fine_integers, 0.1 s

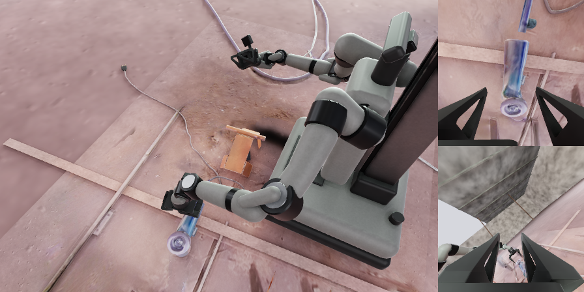R 513 -254 374, 46 74 50, 75 -2 -66, 39. L 429 378 142, 0 -9 -100, -98 -20 1, 90. Camera 100 756 1145, 27 -55 -79, -90 -44 0
51254,-25424,37377,-11156,-836,-11383,3908,42861,37778,14185,23754,-19459,952,8988

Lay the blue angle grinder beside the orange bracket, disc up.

51250,-25414,37383,-11167,-848,-11394,3998,40844,41408,13966,23728,-19711,82,9000
